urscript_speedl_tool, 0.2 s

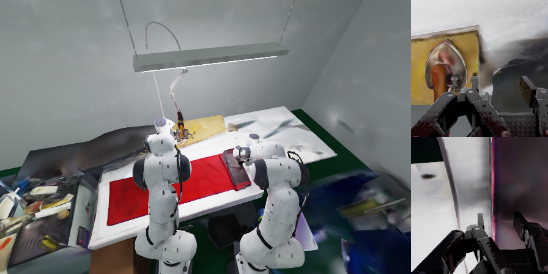R 328 1097 699, -1 100 -1, -97 -1 -24, 42. L -290 939 837, -11 90 42, -97 0 -25, 56. Camera 1908, 1 74 67, 100 -2 0

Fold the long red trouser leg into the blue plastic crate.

speedl(in_tool([0.000, 0.000, -0.003, 0.00, 0.00, 0.00]), a=5) # right
rq_move(129) # right
speedl(in_tool([0.002, 0.001, 0.000, 0.00, 0.00, 0.00]), a=5) # left
rq_move(95) # left
